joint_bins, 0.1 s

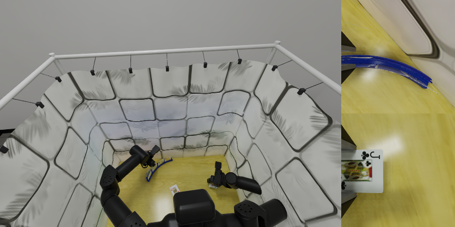R joints -49 -69 85 -118 -132 9 -62, 331 -266 48, 16 -4 -99, -34 -94 -2, 62. L joints -79 44 -90 -87 74 64 -3, 514 216 113, 21 -15 -97, -71 -71 -5, 19. Camera -64 75 1297, 70 -4 -72, -9 -100 -3

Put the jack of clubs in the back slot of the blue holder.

129 130 130 120 142 124 125 137 126 129 129 126 130 131 128 51
